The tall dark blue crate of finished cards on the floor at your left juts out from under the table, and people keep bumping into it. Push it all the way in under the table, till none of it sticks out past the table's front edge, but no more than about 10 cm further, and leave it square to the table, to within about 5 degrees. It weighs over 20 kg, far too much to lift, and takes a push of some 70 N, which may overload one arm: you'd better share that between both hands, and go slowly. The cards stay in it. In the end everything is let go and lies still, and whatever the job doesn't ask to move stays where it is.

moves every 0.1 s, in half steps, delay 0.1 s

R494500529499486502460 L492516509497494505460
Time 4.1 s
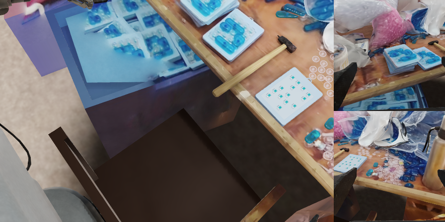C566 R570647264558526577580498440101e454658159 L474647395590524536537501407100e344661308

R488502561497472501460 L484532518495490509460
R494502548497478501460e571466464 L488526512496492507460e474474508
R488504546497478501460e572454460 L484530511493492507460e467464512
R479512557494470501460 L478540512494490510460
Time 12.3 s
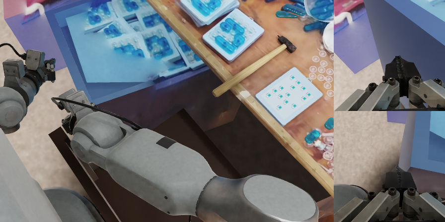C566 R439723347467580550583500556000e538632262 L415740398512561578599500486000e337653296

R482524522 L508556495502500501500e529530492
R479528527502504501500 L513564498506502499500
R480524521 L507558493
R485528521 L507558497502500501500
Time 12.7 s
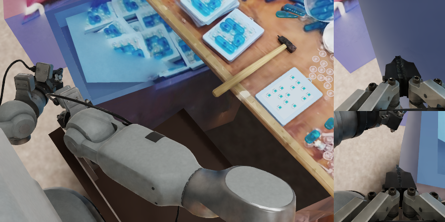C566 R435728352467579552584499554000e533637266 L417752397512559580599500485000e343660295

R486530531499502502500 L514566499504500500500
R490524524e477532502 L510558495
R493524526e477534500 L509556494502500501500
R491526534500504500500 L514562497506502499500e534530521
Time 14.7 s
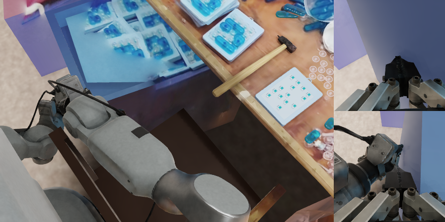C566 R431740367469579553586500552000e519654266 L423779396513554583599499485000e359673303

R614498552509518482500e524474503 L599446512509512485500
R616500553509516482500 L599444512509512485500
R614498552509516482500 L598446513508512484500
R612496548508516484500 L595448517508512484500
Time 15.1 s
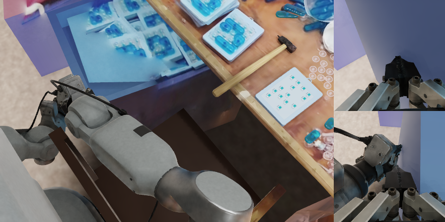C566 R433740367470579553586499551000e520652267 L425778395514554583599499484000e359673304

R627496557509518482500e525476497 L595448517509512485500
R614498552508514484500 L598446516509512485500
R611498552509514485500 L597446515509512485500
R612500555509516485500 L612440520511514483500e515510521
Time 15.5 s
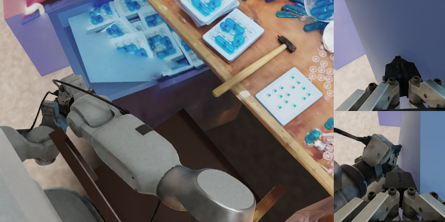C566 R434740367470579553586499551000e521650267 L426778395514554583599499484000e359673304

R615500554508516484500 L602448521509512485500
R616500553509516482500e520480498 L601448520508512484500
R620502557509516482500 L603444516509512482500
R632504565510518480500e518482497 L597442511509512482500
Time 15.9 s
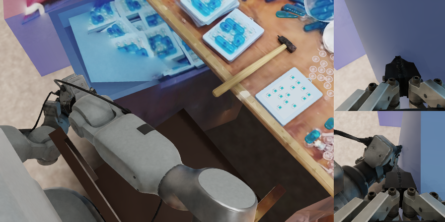C566 R435740367470579553586499551000e522650267 L427778395513554583599500485000e359673305

R616500555508516484500 L600440510509512482500
R639500565510520480500e521478496 L598442509509514482500
R642500567510520480500e523478498 L598442509511514483500
R616502555508516484500 L600442510511514483500
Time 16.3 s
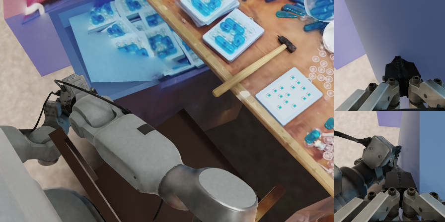C566 R434739367469579553586500551000e522649268 L427777394513554583599499485000e359673305

R657506581511520479500e522478499 L598442509508514484500
R617502558508516484500 L600442510508514484500e508504517
R656508582511522479500e519480500 L598444509509514482500
R620506557508516484500 L600444510509512482500
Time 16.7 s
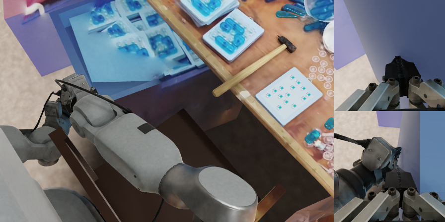C566 R433739367468579553586500552000e522649268 L428777393513555583599500484000e359673305

R666512589510522476500e516480501 L614438514511514479500e516510512
R651508572508520479500e518482497 L598446513509512482500
R623506555505518484500 L629436519512516477500e520512517
R663512579509524477500e518482497 L600448517509512482500
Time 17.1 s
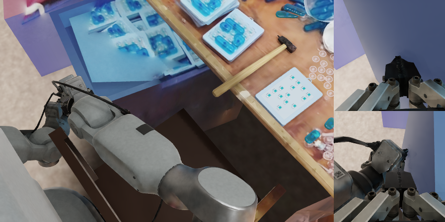C566 R434739367468579553585500552000e522649268 L426777392512555583599501485000e359673305

R648510565508520479500e519484495 L645428528513518475500e524514522
R628506555507518481500 L604446526511512483500
R669514583509524475500e518482497 L639432537514518478500e526516526
R649514571506520478500e515486498 L598446528509512482500
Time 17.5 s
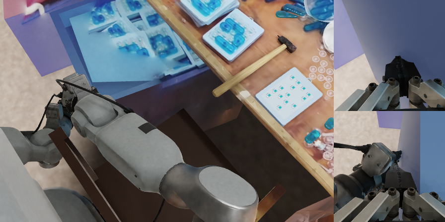C566 R435739368469578554586499551000e522649268 L429777392514555583599500484000e359673305

R650516569506522478500e515484498 L646428545513518475500e529516530
R627512557506518483500 L598444535511508483500
R685524596510526473500e515482502 L637430552514516478500e530518528
R636514565505520480500 L599442542511510483500
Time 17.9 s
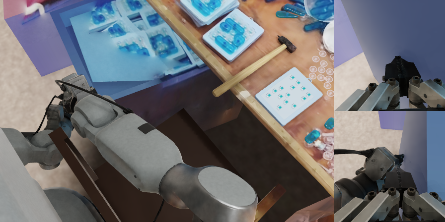C566 R434739369467578554585500552000e522649268 L428778390513556582599500484000e359673306

R651522567506522475500e511492497 L642426564515516476500e532518532
R629514554505518480500e512492496 L597440548511508483500
R650522565506522478500e514488497 L626428562515514479500e527516528
R625516553504518482500 L610426554517512480500e522512521
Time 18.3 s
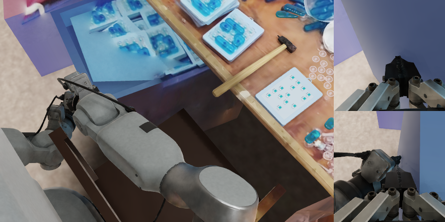C566 R433739368466578553585501553000e522649268 L428779389513557581599500485000e359673306

R687530592508528472500e513486498 L645412573519516474500e532518532
R631516562505520480500 L589438550511508483500
R658526576507524474500e508494498 L624422570516514477500e526514530
R500500500500500500500 L500500500500500500500
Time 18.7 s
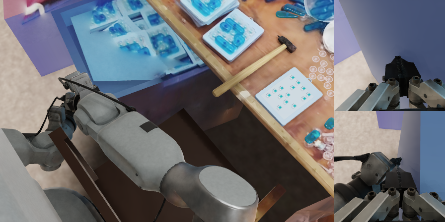C566 R434739369467578553585500552000e522649268 L430779388514557581599500483000e359673306

R500500500500500500500 L500500500500500500500
R487494494 L494498501
R479496489 L485506493
R492500497 L496502500
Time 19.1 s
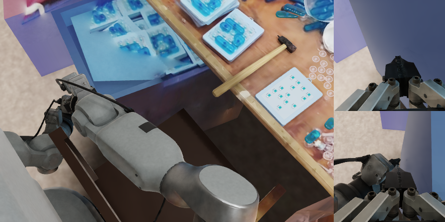C566 R434739368466578553585501553000e522648268 L428780387513557581599501484000e359673305

R494500499
R496498500
R496498500
R496498500
R509494496498508499500 L499498516503498499500
R520494494498516499500 L501496533
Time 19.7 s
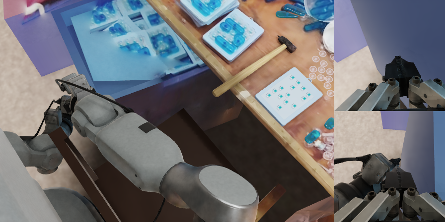C566 R433739368467578553585501552000e522649268 L427780387512557581599501485000e359673305

R525496490498520499500 L502494546506496499500
R526500488497520498500 L502492550507496497500
R518496494498512499500 L508492533
R515498502 L511492516
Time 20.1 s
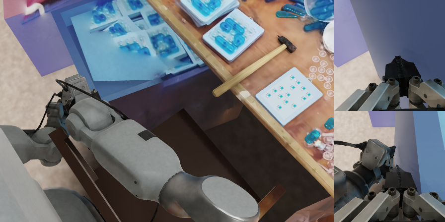C566 R438738367475579556591500541000e522652264 L427780395511555583599500487000e361674307

R525502509502504497500 L521492508502502497500
R532502513503504495500 L525488509503504495500
R544504520504506493500 L533486511503504495500
R559502527504510490500 L545480514504506493500
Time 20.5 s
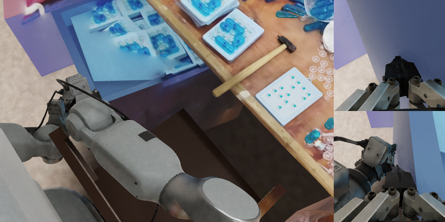C566 R438737367475579556592500540000e523652264 L429779396511554583599499487000e361674308

R573502534505512489500 L556474516506506490500
R585502541506512487500 L568466516507508488500
R593502543507514485500 L573460515506510487500
R601498546508516484500 L578456515507510485500
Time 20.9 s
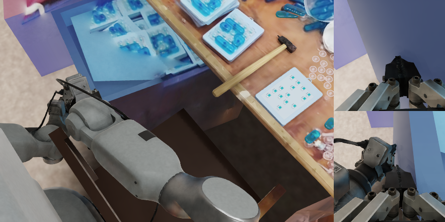C566 R438738367475579556592500540000e522652264 L429779396511554583599499487000e362674308

R605496546508516484500 L583452511508512486500
R610496547508516484500 L586450513509512485500
R614494547509516482500 L588450514509512485500
R618494549509516482500 L592450515509512485500
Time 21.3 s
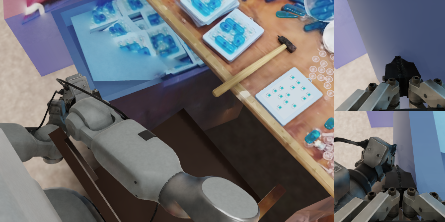C566 R438738367475579556592500540000e522652264 L429779396511555583599499487000e362674308

R619494550509518482500 L594450516509512485500
R636496558510520480500e526470500 L592450515509512485500
R619498550509516485500e522472502 L595448517509512485500
R620498553509516482500 L595448517509512485500
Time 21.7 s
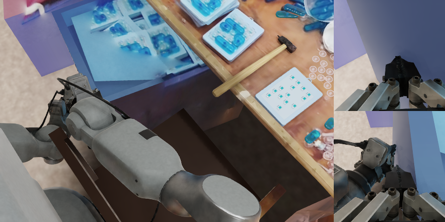C566 R439738367476579556592500540000e523651265 L430779396511554583599499487000e362674308

R619494550509516482500 L595448517508510486500
R636496558510518480500e522480495 L592448515508512486500
R620500553508516484500 L597448515508512484500
R621498551508518484500 L597448515508512484500
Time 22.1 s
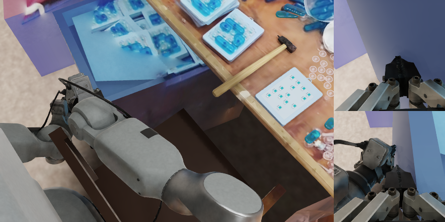C566 R440737368476579556591499540000e524649266 L430779396510555583599500488000e362675308

R623494548508518484500 L597448515509512485500
R640494556510520480500e524480491 L594448516509512485500
R624498551509518482500 L597446515511512483500
R622496550508516484500 L597446515508512484500
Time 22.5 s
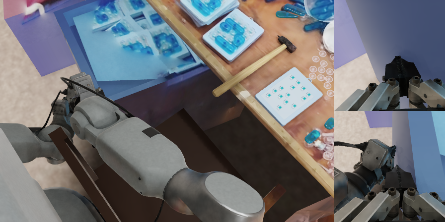C566 R441737368476579556592500540000e524649266 L432778395511555583599500487000e363675308

R620494549508516484500 L595448517509512485500
R622494547508518484500 L597448518509512485500
R622494547508518484500 L595448517509510485500
R622492547508516484500 L608442522511512483500e520510517
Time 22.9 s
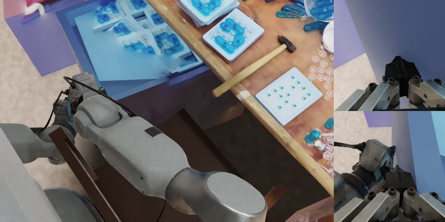C566 R443737368476579556592500540000e525648265 L433778395511555583599499487000e363675308

R622494550508516484500 L598448520509512485500
R621496551509516485500 L597448522509512485500
R635496560511520483500e520482491 L591446516509512485500
R620494549509518482500 L592444515509512485500
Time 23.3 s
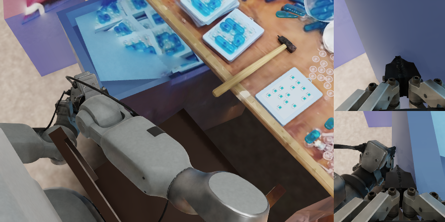C566 R444737368475579556591500540000e526647265 L434778395510555583599500488000e364675309

R622492547509518482500 L595442514509512485500
R623492545509516482500 L597444515509512485500
R623490545508516484500 L595446517511512483500
R621488544508516484500 L593446517509512485500
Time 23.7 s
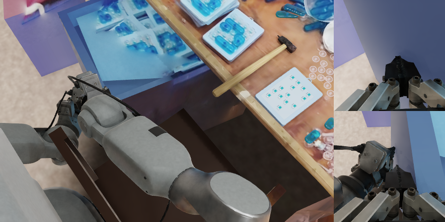C566 R446737369476579556592499540000e526647265 L436777394511555583599500487000e364676309

R617488546509516485500 L592446519509510485500
R618490549509516485500 L611438526512512481500e523510524
R621494551508516484500 L595448526509510485500
R619492550508516484500 L593446525509512485500
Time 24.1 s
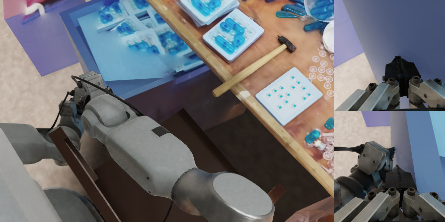C566 R447737369476579556592500540000e527646265 L438777394511555583599499487000e365676310

R616490548509516485500 L591444521509512485500
R632490556511518483500e521482489 L590444518509512485500
R619492550508516484500 L594442516509510485500
R619492550508516484500 L594442516509510485500
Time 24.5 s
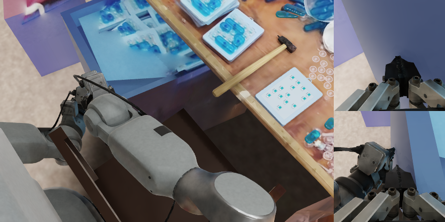C566 R448737369476579556592500540000e528646265 L439776394511555583599500487000e365676310

R619492550509518485500 L594442518509510485500
R619492550509518485500 L594442518511512483500
R620490549511518483500 L594442518511512483500
R622488547509516482500 L596444519511512483500
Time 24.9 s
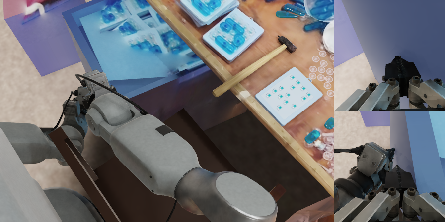C566 R449737370476579556592500540000e528645265 L440776394511555583599500487000e366676310

R622486547508516484500 L596442519509512485500e517506522
R641486554510518480500e523476489 L594442516509512485500e514506523
R622490550509516482500 L597440515509512482500
R619490550509516485500 L594440516509510482500
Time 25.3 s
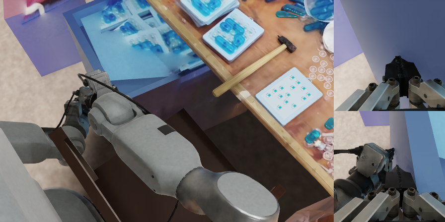C566 R451737370476579556592499540000e529645264 L442775393511555583599500486000e366677312

R616488548509516485500 L589444520509510485500
R617486546509516485500 L591444521509510485500
R620486546509516485500 L593444520509510485500
R620486546509516485500 L593442517511510483500
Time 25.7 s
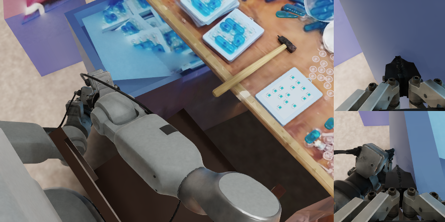C566 R452737370476579556592500540000e529644264 L443775393511555583599500487000e367677312

R618488549511516483500 L590442518511510483500
R617490551509516482500 L610434528512512481500e526510523
R618490552508516484500 L596444524509510485500
R619488550509516485500 L595444521511510483500
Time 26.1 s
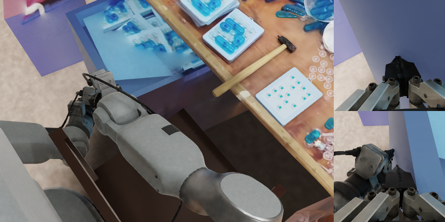C566 R453737370476579556592499540000e530644264 L445775393511555583599500487000e367677313

R633488559511518483500e519482493 L590442518511512483500
R619488550509516485500 L594438516511512483500
R620486549509518485500 L594438516509512485500
R622486547508518484500 L594440516509512485500
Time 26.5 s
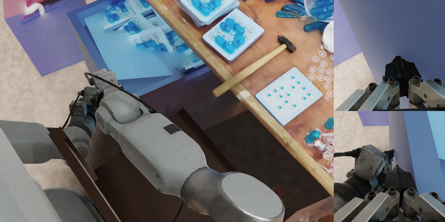C566 R454737370476579556592500540000e530643264 L446774392511555583599500487000e368677313

R619486547508516484500 L590442518511510483500
R614486547509516485500 L586442518511510483500
R611482545509516485500 L582442515509510485500e515504518
R608482543509516485500 L578442515509510485500
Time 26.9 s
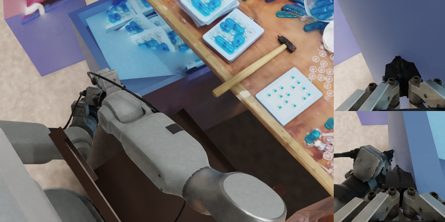C566 R456737371476580556592499540000e530643264 L447773392512555583599499486000e369677313

R500500500500500500500 L500500500500500500500
R500500500 L500500500
R511498505 L506494501
R511498505 L506494501
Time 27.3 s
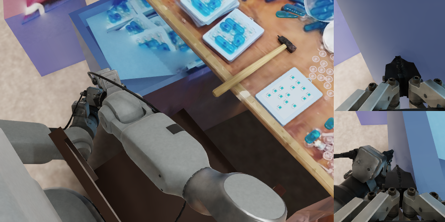C566 R456737371477580556592499540000e530643263 L448773392512555583599499486000e368677314

R511498505 L508494503
R511498505 L508494503
R511498505 L506494501
R511498505 L506494501
R510500504 L506494501
R510500504 L506496501
R510500504 L506496501
R510500504 L506496501
R503500495501510498500 L477498514
R494500487500518500500 L450500528500498500500
R491504488499512502500 L453502527
R485508486498510503500 L452508529
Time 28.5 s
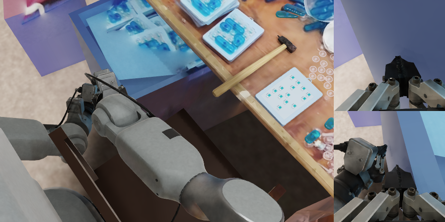C566 R457737370482579558594497533000e530645262 L445772394513554583599498486000e366676315

R485510486499514502500 L444512538499496502500
R478510486498508503500 L447510536500494504500
R481508488500510504500 L457512539500494504500
R493506493500516504500 L455514550
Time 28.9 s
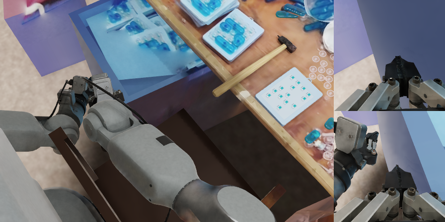C566 R457738369487579560597498524000e527650260 L436773402510554583599499488000e363674317

R485510491498508503500 L458508545e498498503
R491508492498510503500 L467508550501494503500e505502503
R499508494498516503500 L469516558499492502500
R491510495498510503500 L474510550
